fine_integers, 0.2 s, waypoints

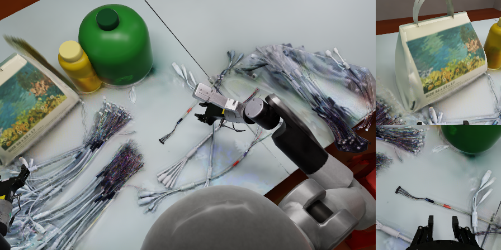R 408 -271 136, 64 28 -71, 52 -85 13, 32. L 567 317 169, 78 -24 -58, -29 -96 0, 69. Camera 108 2 1091, 28 -20 -94, -59 -81 0
40787,-27092,13643,-27063,-8424,-11508,3229,56655,31696,16857,26517,-3907,13645,6940

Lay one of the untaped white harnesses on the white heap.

39963,-27276,13567,-26986,-8801,-11194,3211,56655,31696,16857,26517,-3907,13645,6940
